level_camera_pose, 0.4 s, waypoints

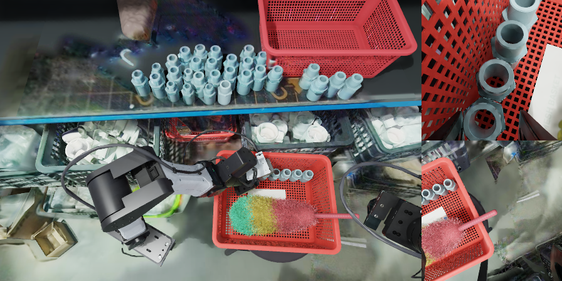R 356 498 70, 23 88 42, 88 0 -47, 98. L 138 789 244, 62 74 26, 33 5 -94, 44. Camera 800, 0 91 42, 100 0 0
R589624268523588542588500453098 L535697311562574526533505406044

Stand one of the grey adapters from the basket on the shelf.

L535697312563573528536505407000
